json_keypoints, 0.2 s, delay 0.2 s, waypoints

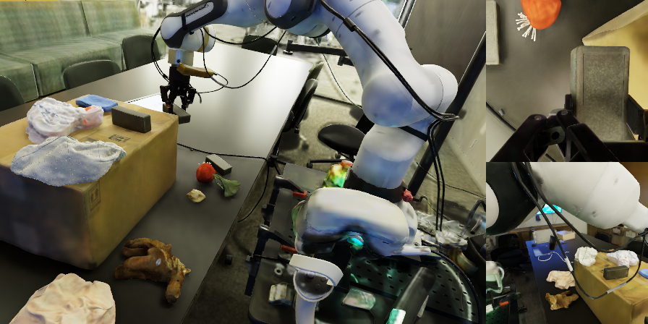R 651 -288 236, -9 25 -96, 50 85 17, 53. Camera 177 666 688, 17 -84 -51, -94 -29 16
{"arm": {"points": [662.1, -317.3, 351.8, 632.5, -318.7, 229.9, 669.3, -256.7, 242.2]}}

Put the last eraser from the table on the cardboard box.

{"arm": {"points": [675.1, -245.3, 432.1, 647.4, -240.0, 314.3, 657.8, -209.0, 317.8]}}
